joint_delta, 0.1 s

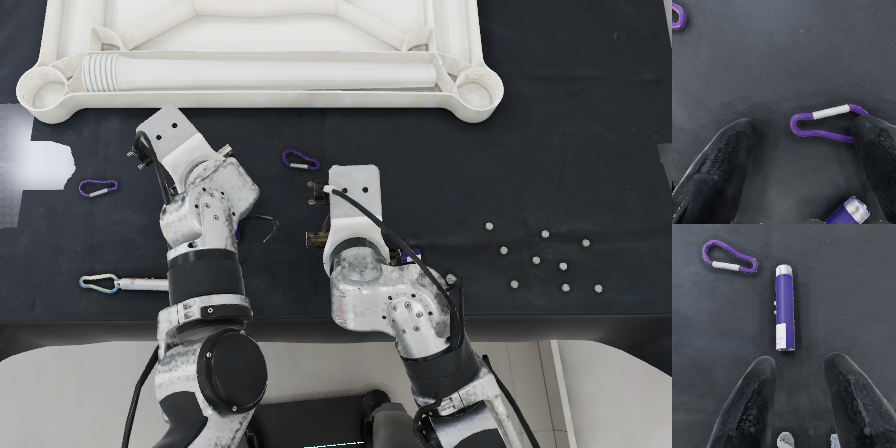R joints -43 -5 9 -6 63 67 -68, 335 -60 38, 62 -3 -78, -3 -100 2, 26. L joints -79 -10 52 48 -2 45 49, 408 114 15, 39 29 -88, 58 -81 -1, 57. Camera 149 -8 719, 26 -5 -96, -11 -99 3

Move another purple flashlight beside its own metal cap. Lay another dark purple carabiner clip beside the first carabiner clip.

R494506503495499497499501 L500500500500500500500501
